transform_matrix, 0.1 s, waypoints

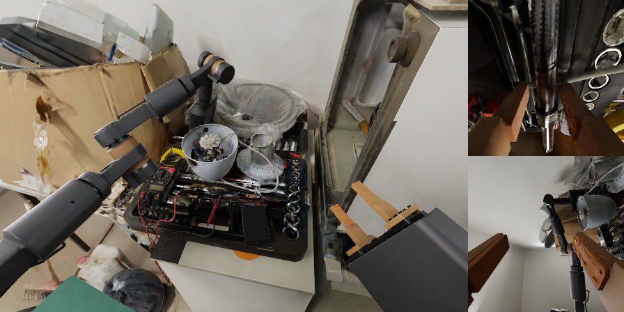R 373 -37 233, 61 77 18, -5 26 -96, 49. L 666 410 25, -4 22 -97, -99 -15 0, 25. Base. Head 24 44. Camera 140 23 506, 66 34 -67, 39 -92 -7
right matrix: 0.790 -0.053 0.611 0.373 -0.579 0.263 0.772 -0.037 -0.202 -0.963 0.177 0.233; gripper: 0.049
left matrix: 0.142 -0.989 -0.036 0.666 -0.963 -0.147 0.224 0.410 -0.227 0.003 -0.974 0.025; gripper: 0.025
base: 0.000 0.000 0.000
head: 0.420 0.760

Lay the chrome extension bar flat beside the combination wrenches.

right matrix: 0.791 -0.047 0.609 0.374 -0.580 0.257 0.773 -0.036 -0.193 -0.965 0.176 0.232; gripper: 0.050
left matrix: 0.144 -0.989 -0.042 0.666 -0.963 -0.150 0.226 0.411 -0.229 0.008 -0.973 0.024; gripper: 0.023
head: 0.416 0.758
